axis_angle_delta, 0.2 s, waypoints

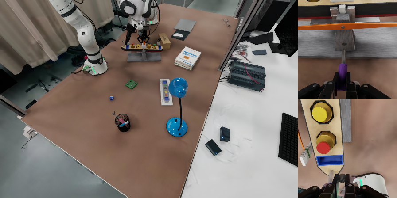R 158 -286 187, -34 -25 -91, 50 -86 5, 15. L 208 -71 48, 33 -55 -77, -86 -52 0, 16. Camera 856 -1152 849, -28 52 -81, 88 47 -1

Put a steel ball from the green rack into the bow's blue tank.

right position: -0.1 1.1 -0.6; rotation: 0.90 0.31 0.29 2.6; gripper: 0.0
left position: -0.1 0.0 0.0; rotation: 0.39 0.13 -0.91 0.7; gripper: 0.0
